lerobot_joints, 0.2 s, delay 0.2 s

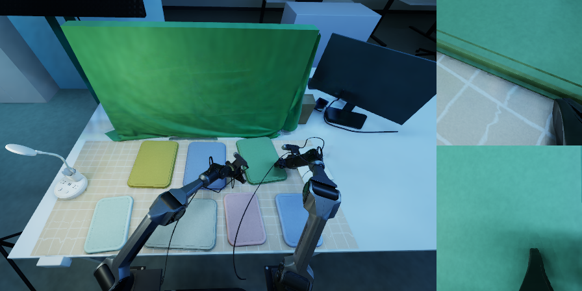R joints -22 133 -100 35 52 -47, 509 -394 23, 38 33 -86, 14 -94 -29, 52. L joints -46 153 -131 -18 29 27, 468 -182 14, 40 -60 -70, -82 -57 2, 0. Camera -43 -36 870, 63 -2 -78, 0 -100 2
{"right_j1.pos": -21.6, "right_j2.pos": 133.2, "right_j3.pos": -100.3, "right_j4.pos": 35.5, "right_j5.pos": 52.3, "right_j6.pos": -47.5, "right_grip.pos": 52, "left_j1.pos": -45.5, "left_j2.pos": 152.8, "left_j3.pos": -130.8, "left_j4.pos": -17.8, "left_j5.pos": 28.9, "left_j6.pos": 26.9, "left_grip.pos": 0}

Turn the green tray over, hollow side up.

{"right_j1.pos": -19.8, "right_j2.pos": 131.7, "right_j3.pos": -98.0, "right_j4.pos": 36.0, "right_j5.pos": 52.4, "right_j6.pos": -46.4, "right_grip.pos": 52, "left_j1.pos": -45.8, "left_j2.pos": 153.8, "left_j3.pos": -132.3, "left_j4.pos": -17.1, "left_j5.pos": 29.9, "left_j6.pos": 26.2, "left_grip.pos": 0}
